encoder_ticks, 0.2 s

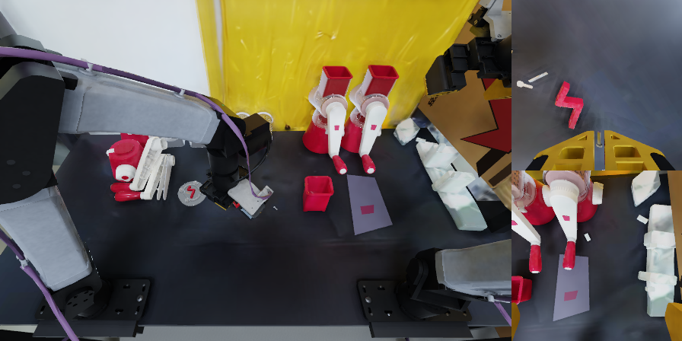R joints -14 78 97 -84 -5 -11, 276 -360 298, 43 -1 -90, -3 -100 0, 93. L joints -50 107 70 -55 0 75, 207 64 37, -2 2 -100, -82 57 2, 2. Camera -88 1 526, 63 -1 -78, 0 -100 1
1892,2939,3154,1094,1989,1928,93,1481,3261,2844,1423,2048,2902,2

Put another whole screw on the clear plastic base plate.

1892,2939,3154,1094,1989,1928,93,1555,3201,2823,1396,2048,3048,0
